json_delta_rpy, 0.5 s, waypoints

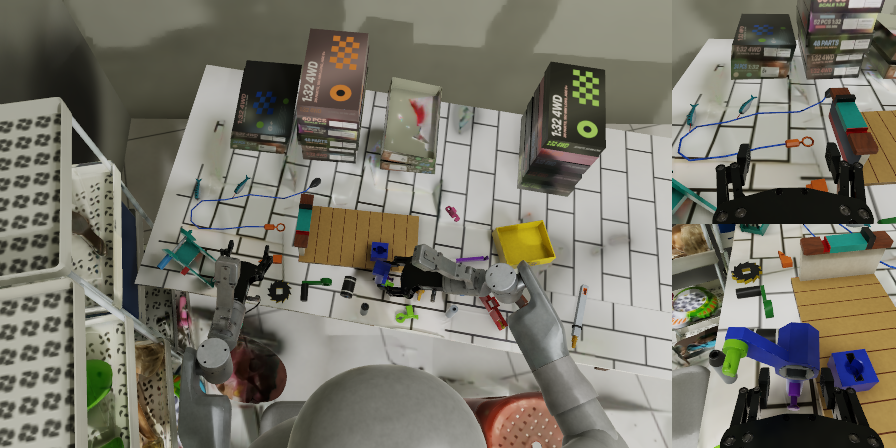R 429 -73 62, 20 86 -47, 97 -23 0, 46. L 459 229 125, 96 -13 -27, -13 -99 0, 69. Camera 68 54 1236, 38 -1 -93, 2 -100 2

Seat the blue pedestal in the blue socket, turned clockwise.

{"right": {"position": {"x": 3.6, "y": 13.1, "z": -2.4}, "rotation": {"roll": -0.1, "pitch": -0.4, "yaw": 0.0}, "grip": 0.08}}
